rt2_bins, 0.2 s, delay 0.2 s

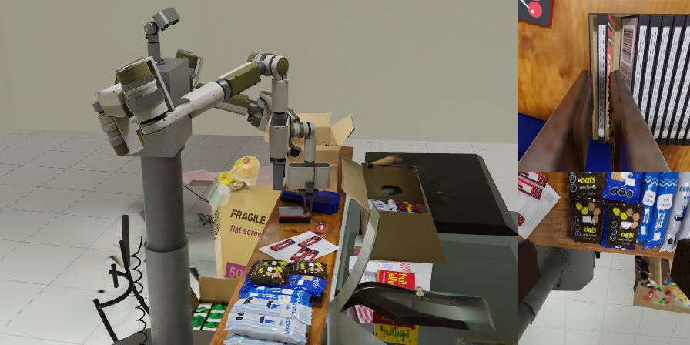R 427 -376 334, 0 1 -100, 1 -100 -1, 84. L 501 110 41, 0 0 -100, -99 -11 0, 9. Camera 517 -1777 865, -10 93 -34, 99 10 0

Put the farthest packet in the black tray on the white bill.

0 128 128 128 128 128 128 0 128 128 127 128 128 128 227
